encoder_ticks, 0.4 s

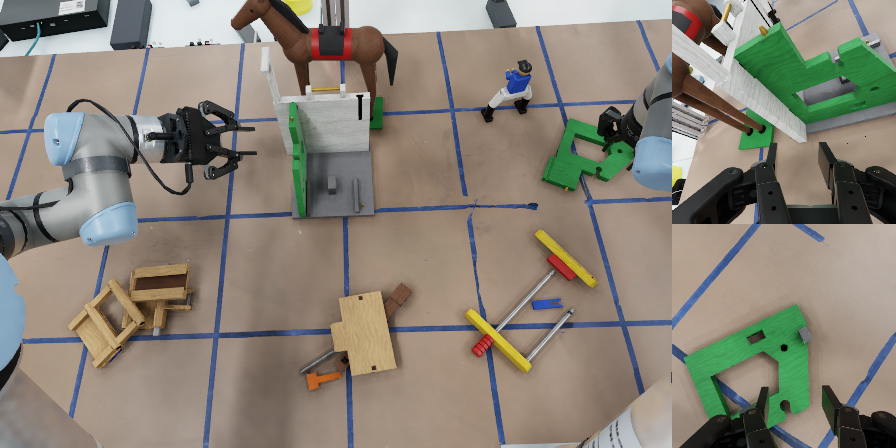R joints 66 -64 106 -146 -97 29, 620 -537 57, 15 -21 -97, -79 -61 1, 50. L joints -78 -118 -113 -20 39 106, 653 173 113, 36 -71 -60, -86 -1 -51, 39. Camera 175 -20 791, 40 4 -91, -2 -100 -5
2804,1321,3255,385,940,2373,50,1165,700,758,1825,2492,3255,39

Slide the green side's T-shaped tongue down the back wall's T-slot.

2800,1346,3258,354,942,2367,51,1165,700,758,1825,2492,3255,39
